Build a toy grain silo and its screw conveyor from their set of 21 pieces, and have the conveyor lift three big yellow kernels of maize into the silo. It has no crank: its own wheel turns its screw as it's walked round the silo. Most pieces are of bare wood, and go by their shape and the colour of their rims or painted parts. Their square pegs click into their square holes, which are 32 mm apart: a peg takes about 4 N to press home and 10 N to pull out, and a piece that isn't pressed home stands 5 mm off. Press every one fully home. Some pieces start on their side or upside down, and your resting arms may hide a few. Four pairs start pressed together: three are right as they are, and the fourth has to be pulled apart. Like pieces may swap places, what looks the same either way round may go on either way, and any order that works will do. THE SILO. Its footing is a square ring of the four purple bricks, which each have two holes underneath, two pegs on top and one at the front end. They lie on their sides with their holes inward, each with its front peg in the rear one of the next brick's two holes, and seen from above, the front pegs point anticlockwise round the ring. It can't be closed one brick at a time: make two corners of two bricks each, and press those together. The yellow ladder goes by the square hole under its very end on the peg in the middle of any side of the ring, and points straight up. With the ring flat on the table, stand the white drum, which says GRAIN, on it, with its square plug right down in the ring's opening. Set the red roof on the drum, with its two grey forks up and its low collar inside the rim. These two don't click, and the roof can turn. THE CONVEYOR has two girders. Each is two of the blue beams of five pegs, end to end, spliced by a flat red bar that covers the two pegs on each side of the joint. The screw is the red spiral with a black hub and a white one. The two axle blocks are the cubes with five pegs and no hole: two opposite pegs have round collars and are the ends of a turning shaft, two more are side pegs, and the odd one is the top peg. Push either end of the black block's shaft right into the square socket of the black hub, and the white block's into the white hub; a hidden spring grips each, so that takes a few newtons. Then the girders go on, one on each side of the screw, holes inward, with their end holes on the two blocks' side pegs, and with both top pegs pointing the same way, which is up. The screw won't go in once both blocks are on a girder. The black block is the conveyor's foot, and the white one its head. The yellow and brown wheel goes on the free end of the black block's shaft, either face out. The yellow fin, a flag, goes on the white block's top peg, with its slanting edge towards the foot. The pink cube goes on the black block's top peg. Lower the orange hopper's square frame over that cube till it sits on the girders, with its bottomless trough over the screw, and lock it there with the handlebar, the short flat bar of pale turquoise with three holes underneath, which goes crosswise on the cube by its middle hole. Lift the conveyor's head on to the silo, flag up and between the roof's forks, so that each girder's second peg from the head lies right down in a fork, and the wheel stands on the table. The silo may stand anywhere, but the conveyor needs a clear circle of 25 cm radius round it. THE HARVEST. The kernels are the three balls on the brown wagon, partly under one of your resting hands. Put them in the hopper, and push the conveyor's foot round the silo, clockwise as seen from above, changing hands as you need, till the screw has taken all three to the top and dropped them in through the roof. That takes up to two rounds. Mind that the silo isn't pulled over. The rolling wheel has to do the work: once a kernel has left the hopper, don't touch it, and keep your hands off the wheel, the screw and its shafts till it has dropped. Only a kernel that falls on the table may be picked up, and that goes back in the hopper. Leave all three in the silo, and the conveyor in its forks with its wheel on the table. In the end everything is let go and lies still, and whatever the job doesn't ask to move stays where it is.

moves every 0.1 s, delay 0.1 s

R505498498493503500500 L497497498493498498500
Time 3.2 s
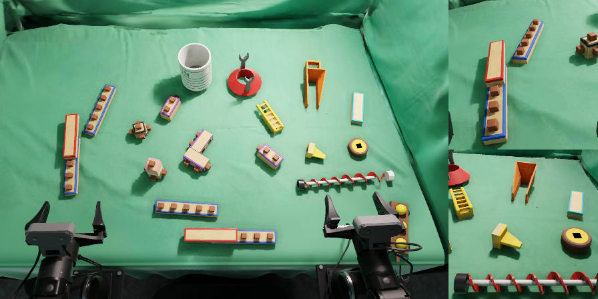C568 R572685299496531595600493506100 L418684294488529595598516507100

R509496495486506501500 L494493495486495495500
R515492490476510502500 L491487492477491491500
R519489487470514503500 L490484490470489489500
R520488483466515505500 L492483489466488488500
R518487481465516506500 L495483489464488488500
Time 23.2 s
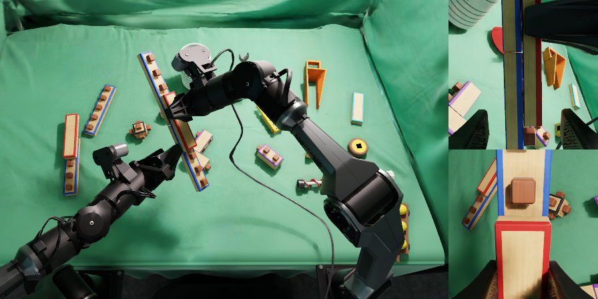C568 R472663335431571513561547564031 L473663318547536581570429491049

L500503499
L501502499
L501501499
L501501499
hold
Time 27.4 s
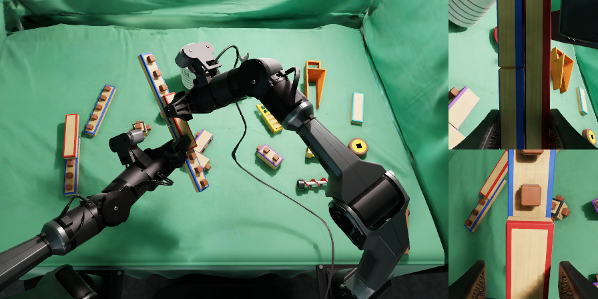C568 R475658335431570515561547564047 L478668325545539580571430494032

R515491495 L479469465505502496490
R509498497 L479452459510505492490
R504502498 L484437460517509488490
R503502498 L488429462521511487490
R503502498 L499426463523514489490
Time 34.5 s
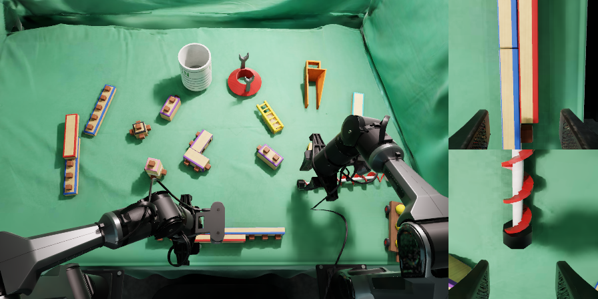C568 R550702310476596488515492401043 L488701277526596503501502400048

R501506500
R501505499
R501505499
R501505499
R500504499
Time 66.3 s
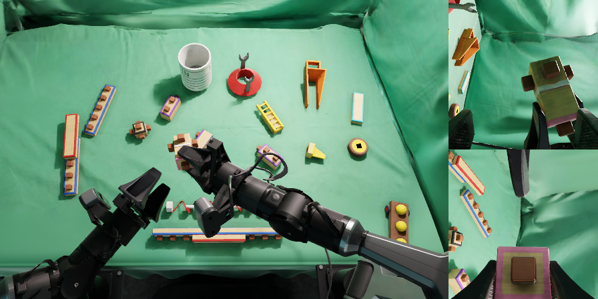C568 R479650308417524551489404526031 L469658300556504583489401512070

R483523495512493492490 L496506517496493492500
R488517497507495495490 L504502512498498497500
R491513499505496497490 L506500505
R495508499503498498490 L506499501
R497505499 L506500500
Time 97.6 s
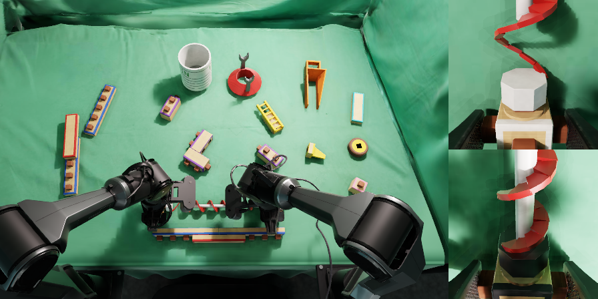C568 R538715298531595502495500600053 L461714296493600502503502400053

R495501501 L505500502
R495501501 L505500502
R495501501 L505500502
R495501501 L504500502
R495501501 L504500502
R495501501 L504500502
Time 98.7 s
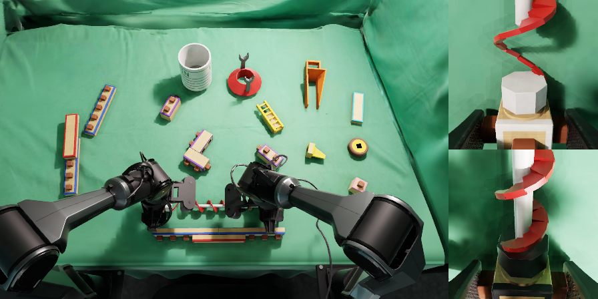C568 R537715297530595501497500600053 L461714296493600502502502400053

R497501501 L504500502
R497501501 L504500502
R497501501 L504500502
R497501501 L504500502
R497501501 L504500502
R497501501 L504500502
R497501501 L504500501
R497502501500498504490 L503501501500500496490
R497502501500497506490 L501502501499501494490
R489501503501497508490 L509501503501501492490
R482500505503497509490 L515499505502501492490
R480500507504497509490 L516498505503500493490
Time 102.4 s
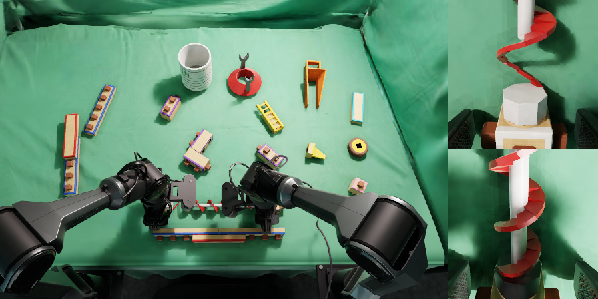C568 R532716298520598503495498600070 L464715297502600503503503400070

R511499497498499495500 L494499499499501503500
R511499496498499495500 L496498500
R509500497498500496500 L496498499
R504484498499500497500 L497484500
R498468498 L498470500
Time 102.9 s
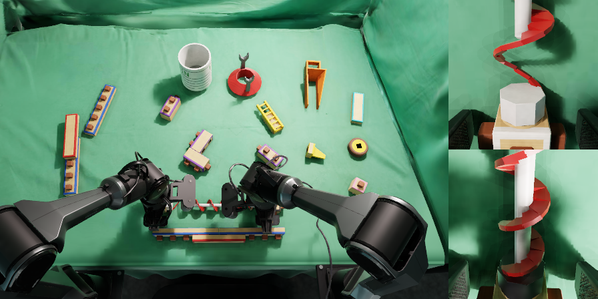C568 R533716297522598501495500600070 L463715296501600502503502400071

R487454484501500506500 L500465501
R476447469501500515500 L501467501
R473456457501500521500 L501479501
R474468452500501522500 L502488500
R483492467499502515500 L503494500
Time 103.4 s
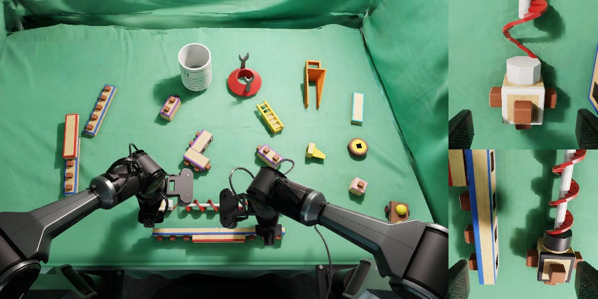C568 R528699285507600502493498600070 L462705296499600502503502400071

R489510484499502509500 L503495501
R492511497500502505500 L503495501
R493505501501502503500 L503496501
R494501501501502502500 L503497501
R494501501 L502498500
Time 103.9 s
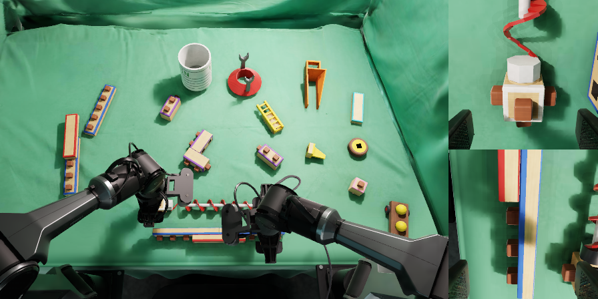C568 R526701280501600501494499600070 L462704297499600502503502400071

R495501501
R495500502
R496500502
R497500501
R497499501
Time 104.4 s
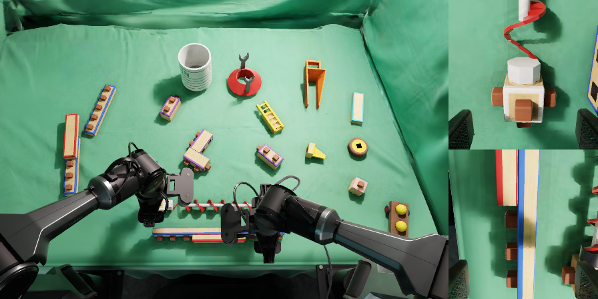C568 R526701281501600501495499600070 L463704297500600502502502400071

R498499501
R498499500
R498499500
hold
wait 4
R498513502500500501464
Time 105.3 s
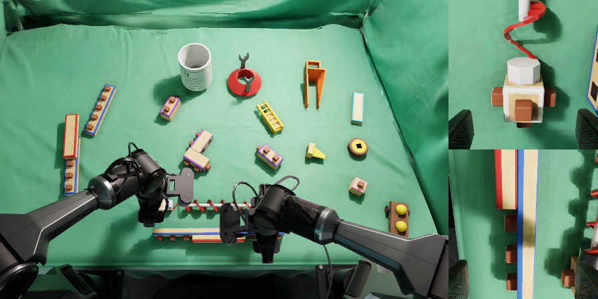C568 R525701281500600501495499600070 L463704297500600502502502400071

R497526503500500501464
R498532502500500500479
R502531500
R503520499
R503510498
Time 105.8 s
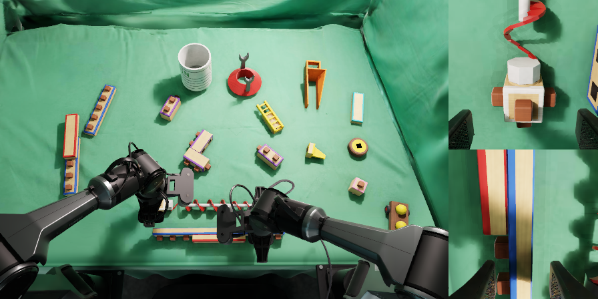C568 R523711282499600502496498600035 L463704297500600502502502400071

R504504498
R504503498
R505503497
R505503497
R504502498
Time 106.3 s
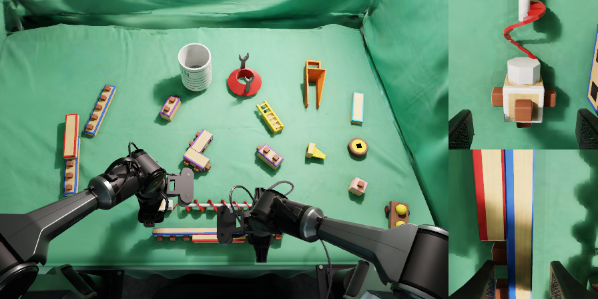C568 R523712282499600502496498600035 L463704297500600502502502400071

R502501499
hold
hold
R500500500500500500465 L500500500500500500529
R500500500500500500465 L500500500500500500529
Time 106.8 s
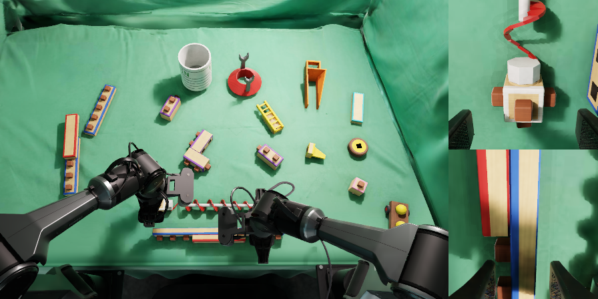C568 R524712281499600501496499600028 L463704297500600502502502400078

R501500501500500500481 L500500500500500500515
R501500500500500500486
R501500500500500500486
R501500500500500500486
R501501500
R499499506 L500491496500501500500
R498498511 L499483491
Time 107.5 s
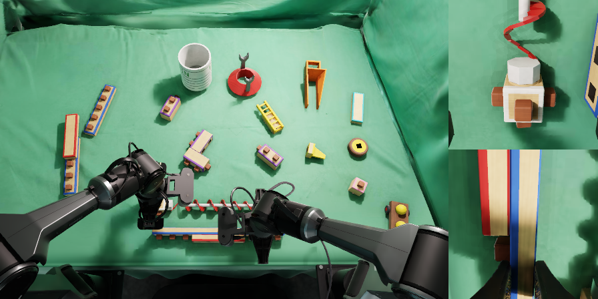C568 R524712281499600501496499600015 L463703297500600502502502400099

R497499517 L499493492
R496501521 L499508495
R496501516 L499512498
R500500500500500500490 L500500500
R500500500 L500500500
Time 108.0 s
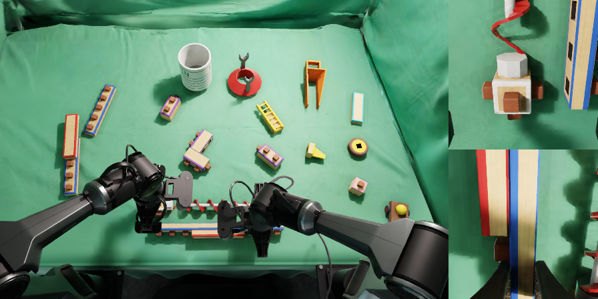C568 R523712284499600500495500600015 L462701294500600502501502400099

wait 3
R499499502
R499498505501501500490
R498498508
R497498510501502499490
R497498510
R497498508
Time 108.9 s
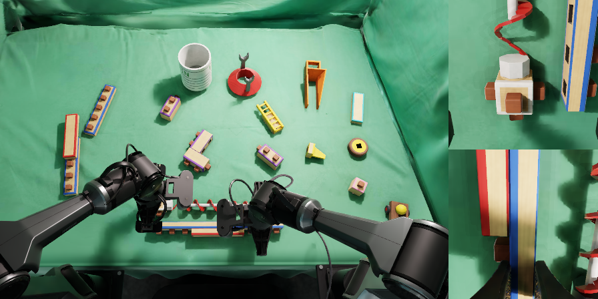C568 R523712285499600500495500600015 L463701295500600503501503400099

R498498506
R499498505
R499498505
R499498505
R499498504
R499499502
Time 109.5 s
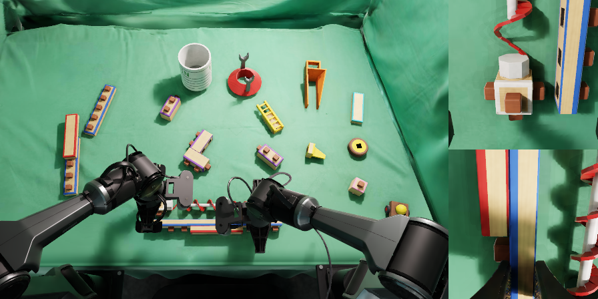C568 R522712287500600501496499600015 L463701295500600502501502400099

hold
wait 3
R500500503
R501500505
R501500506
R501500506
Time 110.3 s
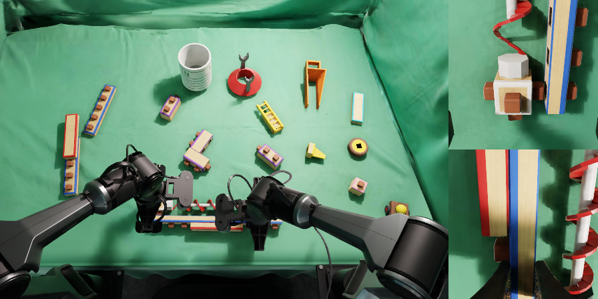C568 R523712288500600501498499600015 L463701294500600502501502400099

R499500504
R498500503
R498500502
R500500502
R502500502
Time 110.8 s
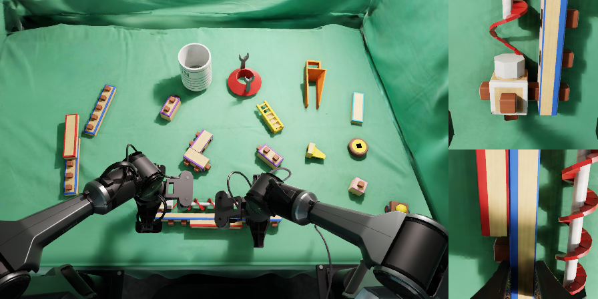C568 R522712290500600501498499600015 L463701294500600502501502400099

R503500502
R503500502
R503500501
R501500502
R499500502
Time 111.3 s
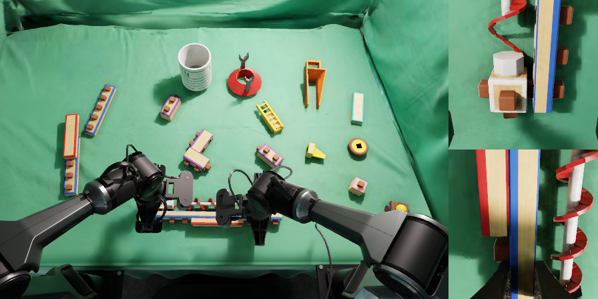C568 R523712291500600501498499600015 L463701294500600502501502400099

R499500502
hold
R499500499
R499500498
R499500498
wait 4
R500500499501500500514
R500500499501500500508
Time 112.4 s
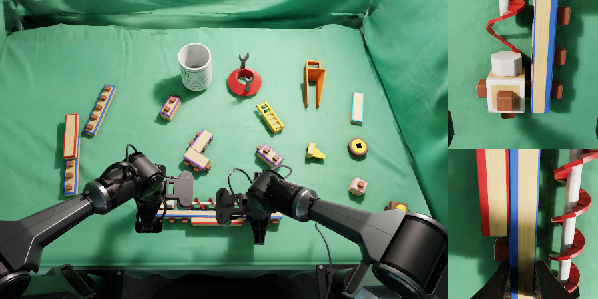C568 R523712291500600501497498600017 L463701294500600502501502400099

R500500499500500500505
hold
hold
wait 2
R501486499 L501511502500501500500
R501472499 L502522503
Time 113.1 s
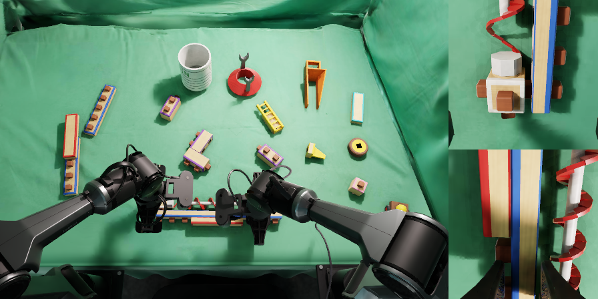C568 R522711291499600502497498600023 L462702294500600502501502400099

R500467499 L502528504
R500469500 L502528505
R500481500 L501523505
R500490500 L500520505
R500496500 L500512504
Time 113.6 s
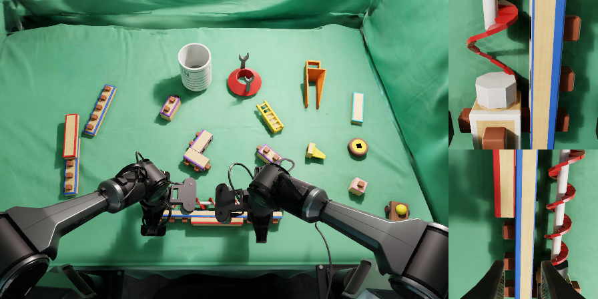C568 R522702291499600502497498600023 L464712294500600500500500400099

R500497501 L499505504
R500497501 L499501504
R500498501 L498500504
L498500504
L498500504
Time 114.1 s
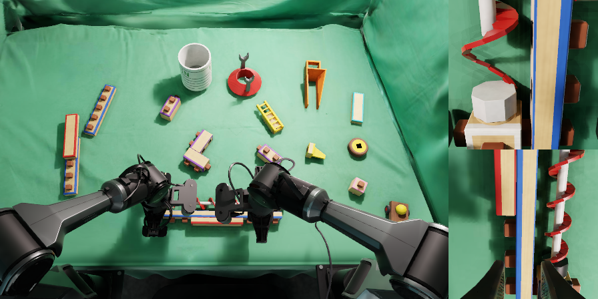C568 R522701291499600502497498600023 L464714294500600501500501400099

L499500503
hold
hold
hold
hold
R494488507504500504540 L500500500500500499460
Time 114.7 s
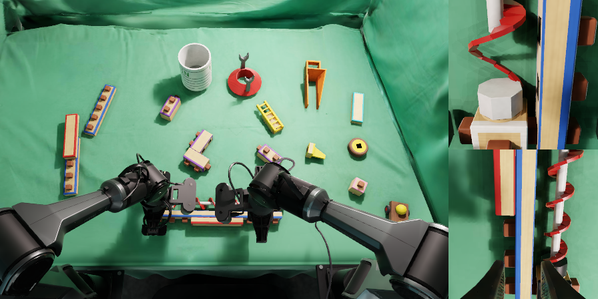C568 R522701291499600502497498600023 L463714295500600502500502400099

R489476515507500508540 L500500500500500499460
R486460525511500512540 L500500500500501499460
R487450532513500514540 L500500499500501500460
R508468526509499507529 L500500499500501500460
R529490516503499500511 L500500499500500500460
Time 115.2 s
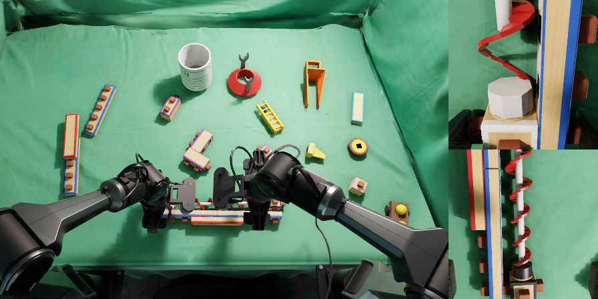C568 R517688299485598514499486599093 L463714295500600502500502400070

R541520498494499492500
R544539483488499488500
R535545478487499488500
R527544480489499491500
R515537488493499495500
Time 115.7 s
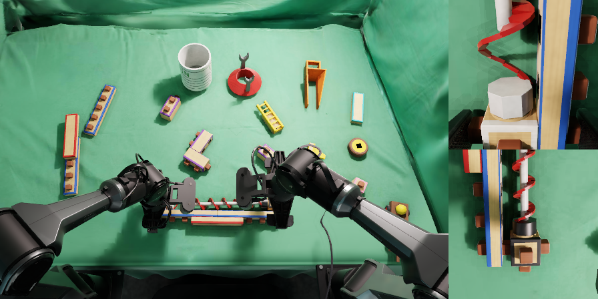C568 R533697296497600504497496600099 L463714295500600502500502400070

R506531496496500498500
R501519500
R500512501
R501508499
R501507499
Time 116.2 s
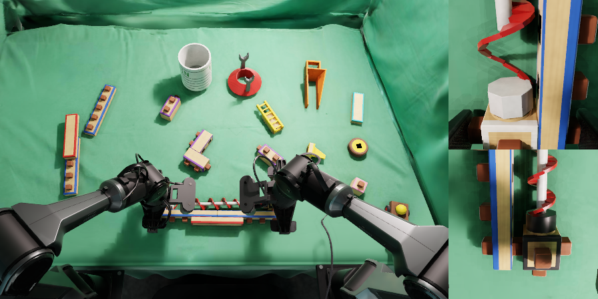C568 R535703296499600502497497600099 L463714295501600502500502400070

R501507498
R501506499
R500505499
R500503499
R499502499
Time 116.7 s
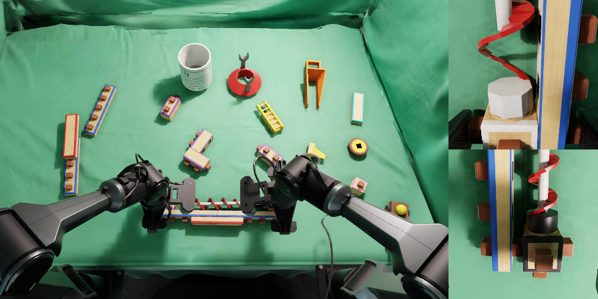C568 R535704295499600502497498600099 L463714295501600502500502400070

hold
hold
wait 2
R501509502
R501519504500499500500
R501524504
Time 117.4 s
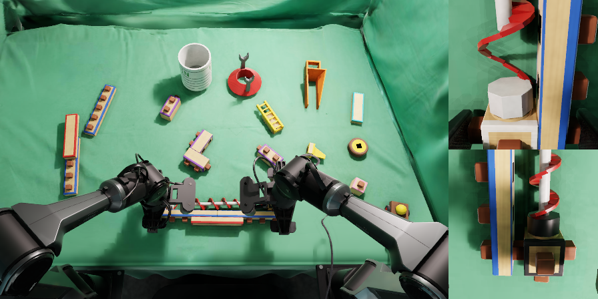C568 R535706295499600501497499600099 L463714295501600502500502400070

R500524503
R499520502
R499518501
R499511501
R500505501
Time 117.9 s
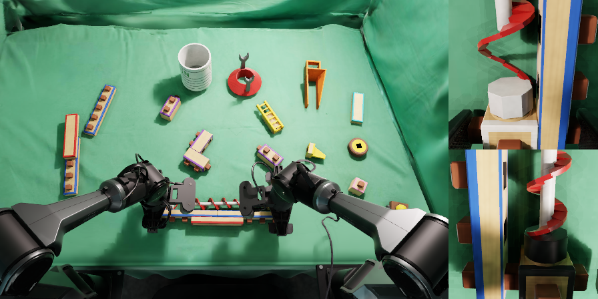C568 R535716296499600501496499600099 L463714295501600502500502400070

hold
hold
R500500500500500500460
R500500500500500500460
R500500500500500500460
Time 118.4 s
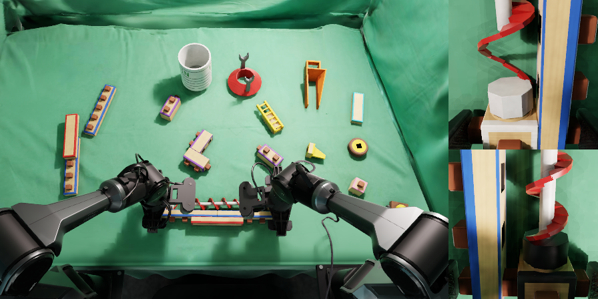C568 R535716296499600501496499600069 L463714295501600502501502400070

R500500500500500500460
R500500500500500500460
R500500500500500500460
hold
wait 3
R500500500500500500518 L500500500500501500518
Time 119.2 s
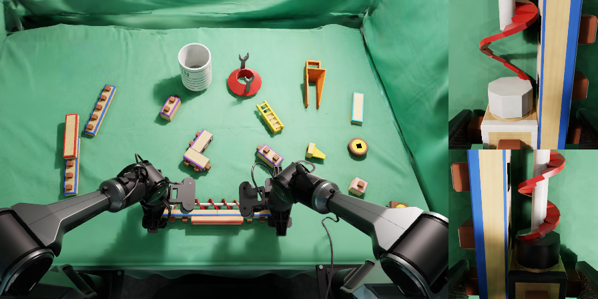C568 R535716296499600501496499600069 L463714295501600502501502400070

R500500500500500500518 L500500500500501500518
R500500500500500500514 L500499500500501500515
L501499501
L502499502
L502499502
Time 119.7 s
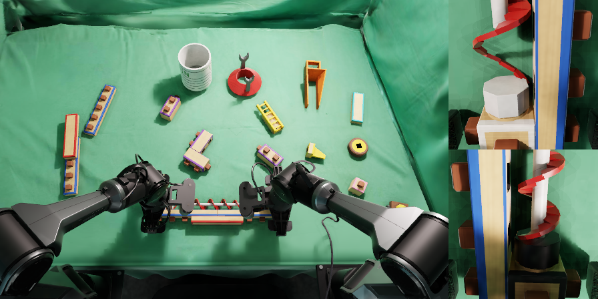C568 R535716296499600501496499600086 L463715295500600502499502400087

L502499501
R500485500 L501484501
R500471500 L501470501
R500465501 L497463516501488498500
R500466501 L493463529501478497500
R500478500 L485473543502467495500
R500487501 L479481550503462495500
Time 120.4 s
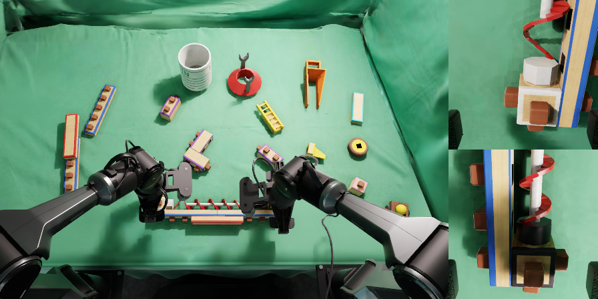C568 R535707296499600501496499600086 L462704302502600505513505401087

R500492501 L472487553503460495500
R500493502 L468490553502459495500
R500494502 L461491551502459494500
R500494502 L456491549502459494500
R500495502 L450492546503459494500
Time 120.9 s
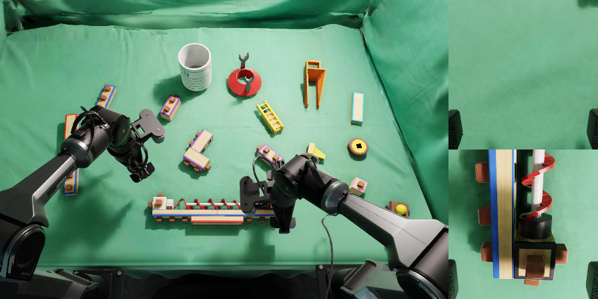C568 R535706296499600501496499600086 L447699325504599514564508424087

R500497501 L445492544503459495500
L440491540504459495500
L435491538505459495500
L432491531505460495500
L430491527505461495500
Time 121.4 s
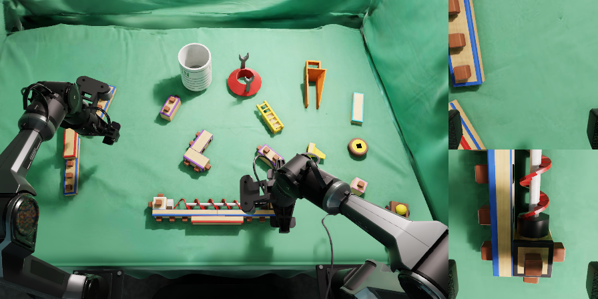C568 R535705296498600501496499600086 L420695342499598522596507472087

L439497521504467495500
L448503516504472496500
L470512511502484497500
L487517510501492498500
L497511510502497498500
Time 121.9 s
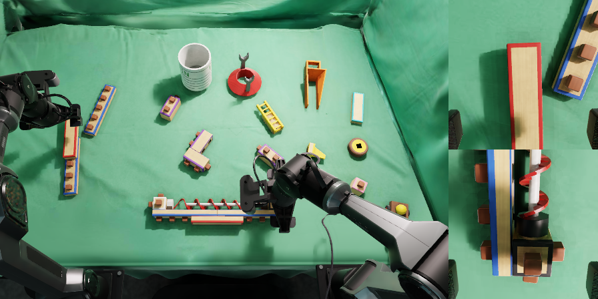C568 R535705296498600501496499600086 L397697347494597524599504511087

L500504508503498499500
L500500505503498499500
L500499504
L500499503
L500499502
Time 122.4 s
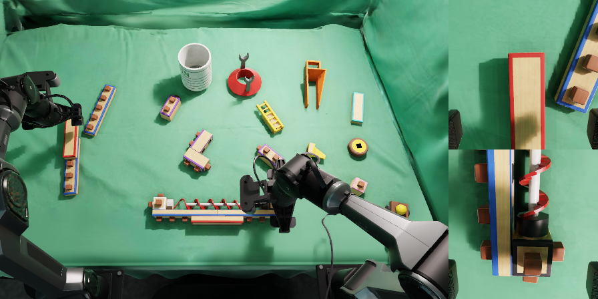C568 R535705296498600501496499600086 L396699349494597525599503512087

hold
hold
hold
hold
hold
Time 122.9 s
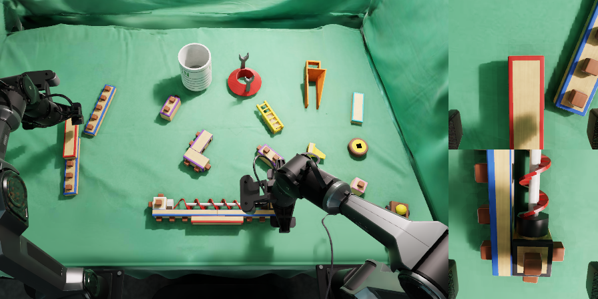C568 R535705296498600501496499600086 L396699350494596526599502513087

L500514504499500500463
L500528508499500500463
L500533509499500500478
L500533507
L500520504
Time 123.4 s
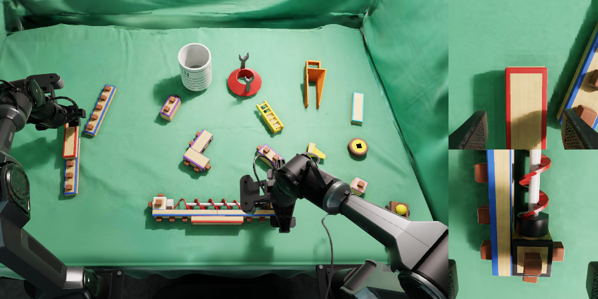C568 R535705296498600501496499600086 L396706352495597526599502514051

L500510502
L500504501
L500502500
L500502499
L500502500
L500502500
hold
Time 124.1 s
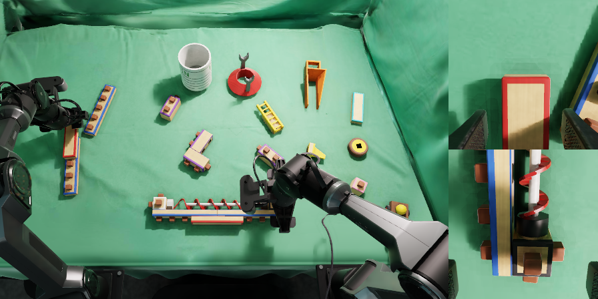C568 R535705296498600501496499600086 L396710353495597525599502514051

hold
hold
hold
L501500500500500500460
L501500500500500500460
L501500500500500500466
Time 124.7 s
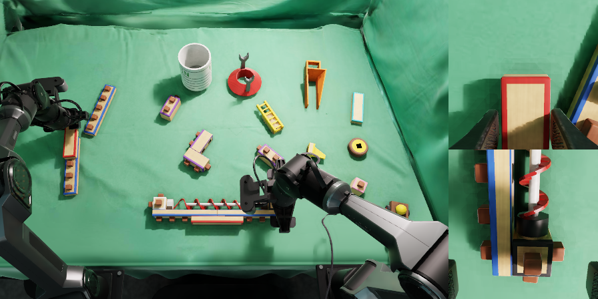C568 R535705296498600501496499600086 L396710353495597525599502514031

L500500500500500500470
L500500500500500500470
L501500500500500500470
L501485500
L501470500
L515467499500513500490
L529469498501525500490
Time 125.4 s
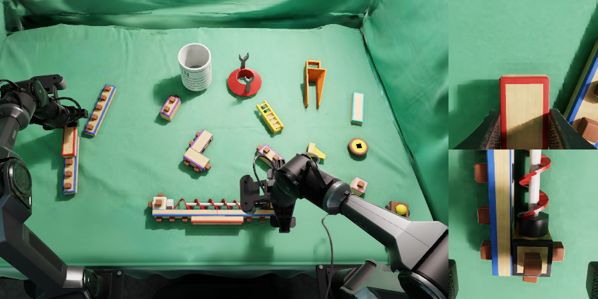C568 R535705296498600501496499600086 L396707353495597525599502513031

L536483498501531501490
L537493499500531500490
L524505498500520499490
L513513497499511499490
L505512497499504499490
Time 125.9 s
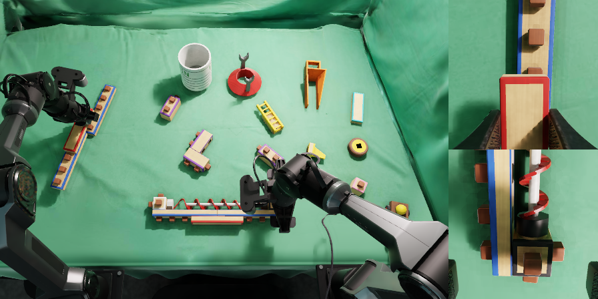C568 R535705296498600501496499600086 L408703353503597525598503478031

L503507499
L502502500
L503500500
L503500500
L502500500
L502499500
